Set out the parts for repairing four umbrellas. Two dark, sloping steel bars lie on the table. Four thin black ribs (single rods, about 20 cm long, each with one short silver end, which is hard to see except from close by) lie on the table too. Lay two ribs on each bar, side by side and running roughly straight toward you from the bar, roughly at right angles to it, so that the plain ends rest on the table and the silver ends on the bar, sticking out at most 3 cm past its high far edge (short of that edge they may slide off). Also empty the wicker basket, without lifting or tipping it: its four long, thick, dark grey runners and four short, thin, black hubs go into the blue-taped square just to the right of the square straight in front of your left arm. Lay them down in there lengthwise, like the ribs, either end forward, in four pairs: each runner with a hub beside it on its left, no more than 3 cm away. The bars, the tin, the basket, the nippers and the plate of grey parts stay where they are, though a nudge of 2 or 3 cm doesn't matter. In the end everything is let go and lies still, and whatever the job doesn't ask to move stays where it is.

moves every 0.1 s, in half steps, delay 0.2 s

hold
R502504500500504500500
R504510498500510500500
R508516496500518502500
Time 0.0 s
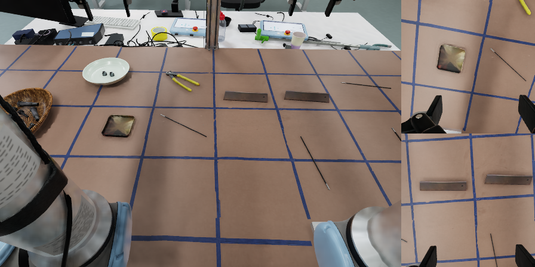C550 R574561394502600509600498492089 L448561389504600499599496516088

R512524494500528502500
R516530491500536502500
R518536489500544504500
R520542487500550504500
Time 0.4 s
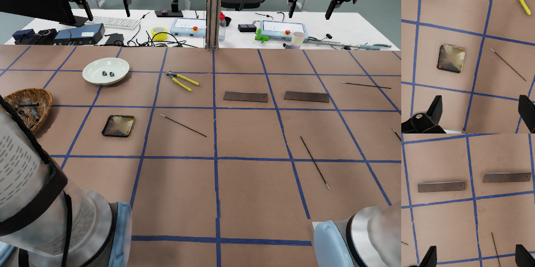C550 R575563394502600509599499483089 L448561389504600499599496516088

R523548485500558504500
R525554483498564504500
R527560481498570506500
R529566477498576506500
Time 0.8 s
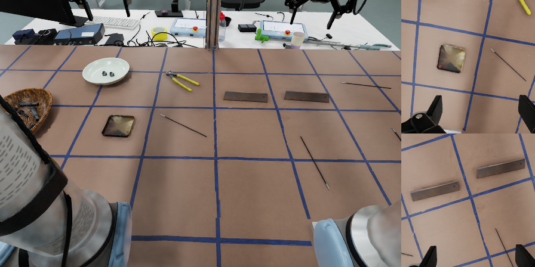C550 R577568392503600508593500462089 L448561389504600499599496516088

R531570475500582506500
R531574471500586506500
R531576469500590506500
R531580465498594506500
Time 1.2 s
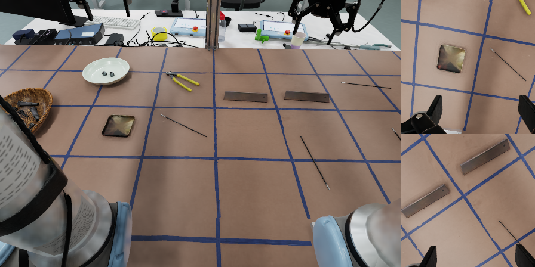C550 R581577389503600506573502431089 L448561389504600499599496516088

R530582461498598506500
R530584459498600506500
R530586455498602506500
R530586453500602504500
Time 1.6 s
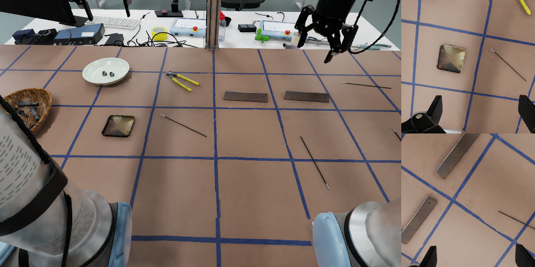C550 R585587384502600505540503408089 L448561389504600499599496516088

R528586451500604504500
R528586449500604504500
R526586447500604504500
R526584445498604504500
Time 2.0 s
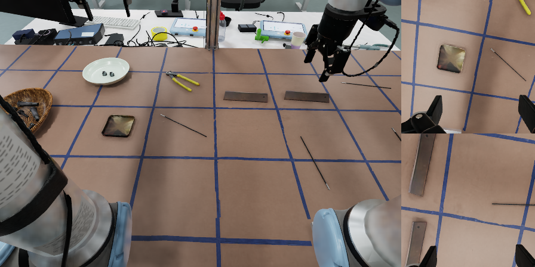C550 R588596379502600503503503400089 L448561389504600499599496516088

R524582443498602504500
R522580443498602504500
R520578443500598504500
R518576443500596504500
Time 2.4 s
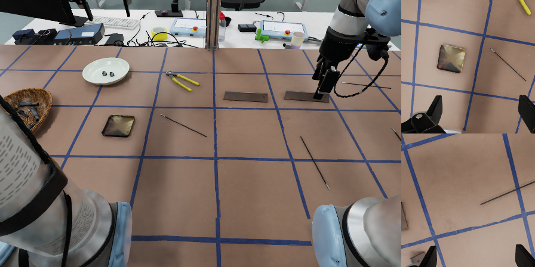C550 R591607373502600502461502408089 L448561389504600499599496516088

R516572443500592502500
R514568443500590502500
R512564445500586502500
R512560447500580502500
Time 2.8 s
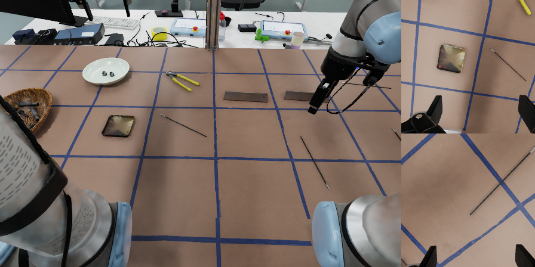C550 R593616366501600501428502430089 L448561389504600499599496516088

R510556452498574502500
R508552454498568502500
R506546458498562502500
R506540462500556502500
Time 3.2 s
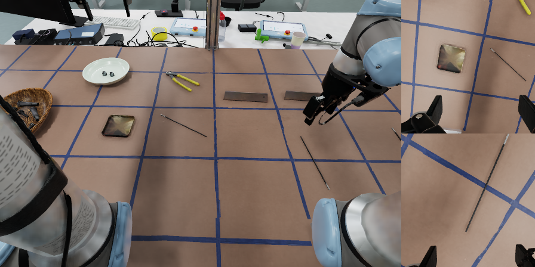C550 R594623360501600500409501458089 L448561389504600499599496516088

R505534468500548500500
R505528472500540500500
R503522478500532500500
R503516484500522500500
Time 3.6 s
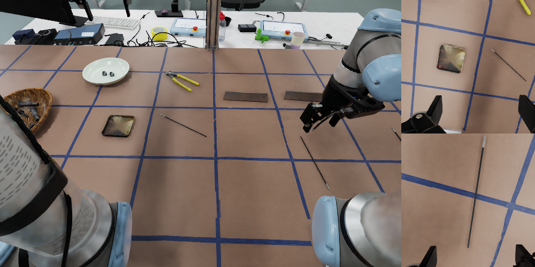C550 R595628355500600500402500479089 L448561389504600499599496516088

R502510490500514500500
R502506494500508500500
hold
hold
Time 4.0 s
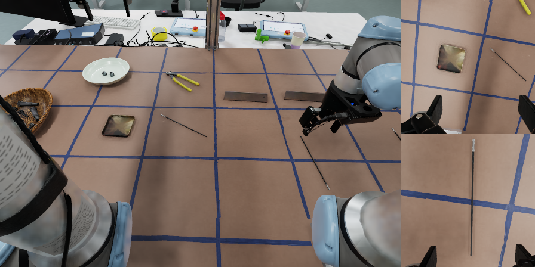C550 R595629353500600500401500488089 L448561389504600499599496516088

hold
hold
hold
R502510494500500500460
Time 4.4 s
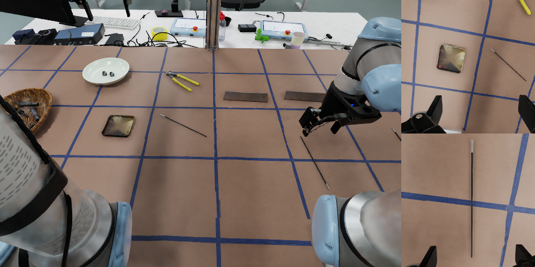C550 R595630353500600500401500489089 L448561389504600499599496516088

R502520488500500500460
R503530482500500500460
R503536478
R503540476500500500460
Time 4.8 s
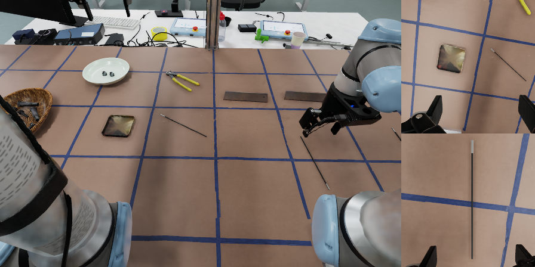C550 R595631352500600500401500489073 L448561389504600499599496516088

R503538476500500500473
R503540476500500500487
R503540474500500500487
R503542474500500500491
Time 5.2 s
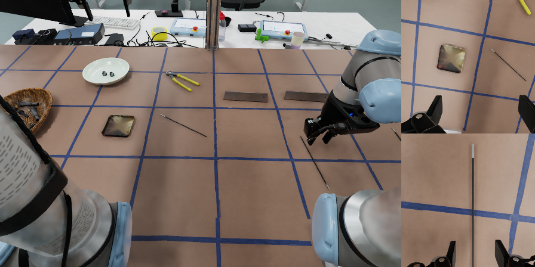C550 R596635350500600500401500489046 L448561389504600499599496516088

R503542474
R503542474
R503540476
R503542482
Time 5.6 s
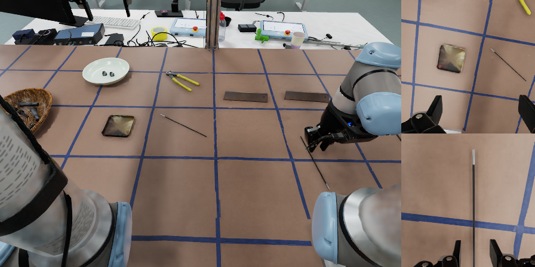C550 R596640346500600500401500489037 L448561389504600499599496516088

R502544488
R502538492
R500530496
R500522498
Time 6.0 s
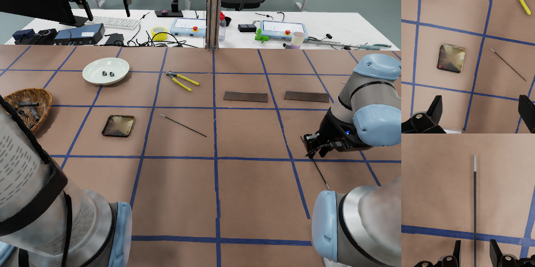C550 R597645344500600500401500490037 L448561389504600499599496516088

R500514498
R500510500500498500484
R498506500500498500484
R498504500500498500464
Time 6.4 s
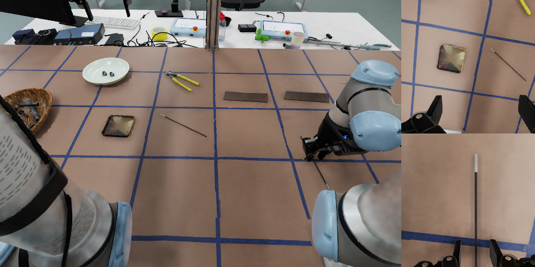C550 R597648344500600500401500489037 L448561389504600499599496516088

R498502500500500500464
R498502500498500500471
R498502500498500500480
R500502500498500500488
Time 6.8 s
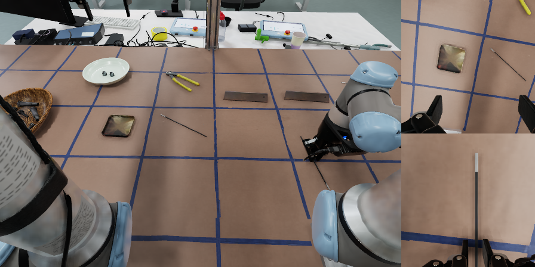C550 R597648344500600500401500489013 L448561389504600499599496516088

hold
R500454500
R500406498
R489374514
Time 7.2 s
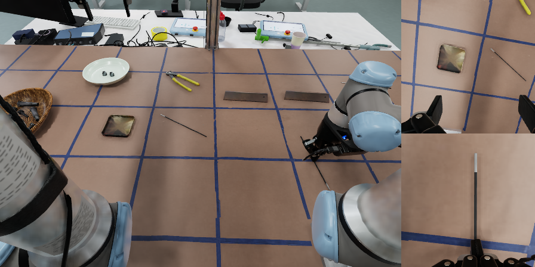C550 R596648344500600500401500489002 L448561389504600499599496516088

R475356531
R456368552
R441382568
R450416558
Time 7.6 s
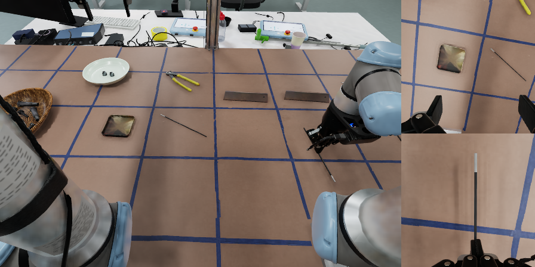C550 R594632347500600499401500489002 L448561389504600499599496516088

R464446541
R479470525
R490486512
R496492506
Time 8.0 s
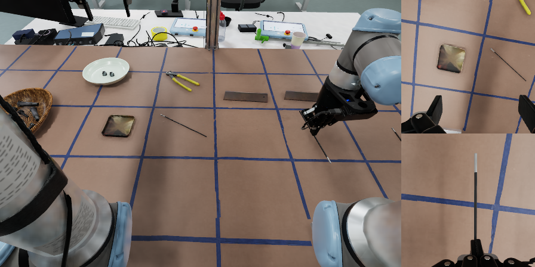C550 R589624353500600499401500489002 L448561389504600499599496516088

R498496502
hold
hold
hold
